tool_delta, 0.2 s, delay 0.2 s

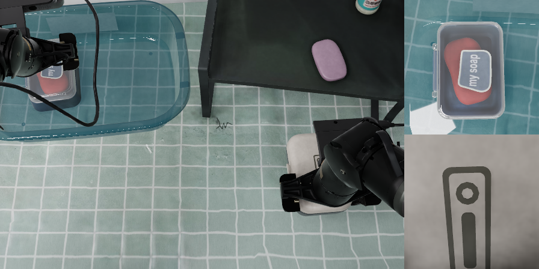R 185 800 222, 1 100 1, 100 -1 7, 89. L -267 751 440, -7 89 45, 99 0 15, 99. Camera 890, 0 93 38, 100 0 0

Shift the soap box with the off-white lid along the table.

R487513496502499459459 L500500500500500500501
